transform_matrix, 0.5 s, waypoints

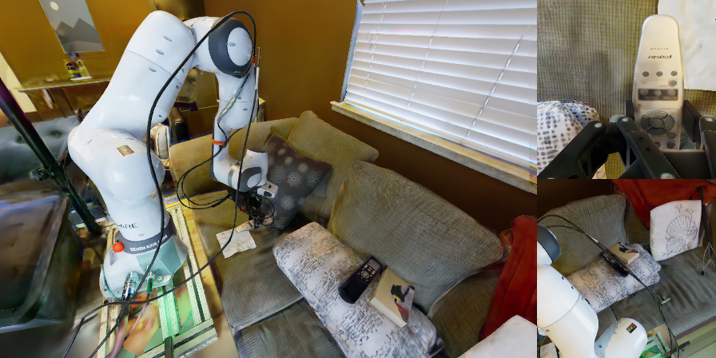R 343 129 -202, -12 -8 -99, -3 100 -8, 46. Camera 98 -479 517, 38 71 -59, 88 -47 -1
matrix: -0.992 -0.030 -0.122 0.343 -0.020 0.997 -0.078 0.129 0.124 -0.075 -0.989 -0.202; gripper: 0.046

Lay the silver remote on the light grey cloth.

matrix: -0.995 0.006 -0.100 0.296 0.010 0.999 -0.046 0.197 0.100 -0.047 -0.994 -0.238; gripper: 0.007
